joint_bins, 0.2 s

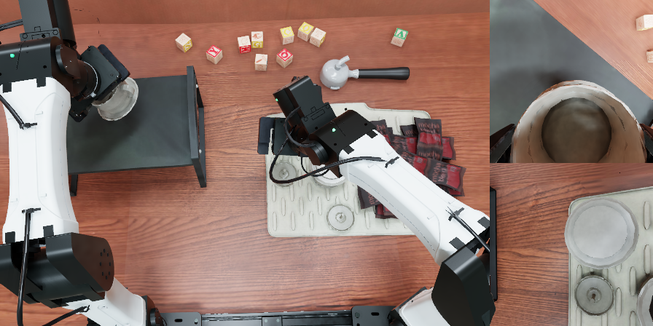R joints 34 97 75 -41 3 34, 356 -36 157, 43 20 -88, 0 -98 -22, 100. L joints 8 104 110 -72 2 -33, 418 302 267, 42 2 -91, 59 -76 26, 76. Camera 25 36 895, 35 2 -94, -3 -100 -3

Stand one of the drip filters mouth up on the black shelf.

130 141 140 119 137 126 255 130 133 130 132 116 133 87
